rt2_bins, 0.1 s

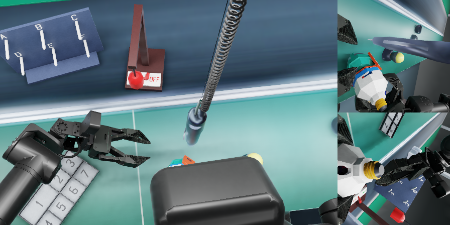R 204 25 127, 75 63 -21, 63 -58 51, 80. L 282 87 141, -19 -89 -41, -97 10 22, 44. Camera 69 50 1217, 29 -3 -96, -11 -99 0

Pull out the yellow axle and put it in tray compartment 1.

0 133 136 129 135 139 125 78 123 138 130 140 128 131 162
